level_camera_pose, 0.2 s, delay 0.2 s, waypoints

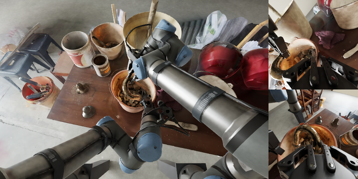R -20 586 338, -50 80 -34, -55 0 83, 30. L 92 621 220, 15 67 73, 66 48 -58, 14. Camera 790, 0 90 43, 100 0 0
R495646335450580466445500583030 L523655305515567573566548442014

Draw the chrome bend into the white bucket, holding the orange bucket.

R495644335449579467445500583000 L523655305516567573565549442000
